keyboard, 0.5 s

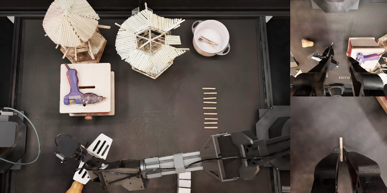R -183 857 -33, -43 87 26, 51 0 86, 3. L -320 625 11, 26 97 1, -3 -1 100, 32. Camera 871, 1 99 16, 100 -1 0

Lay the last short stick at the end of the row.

R> r35 x3
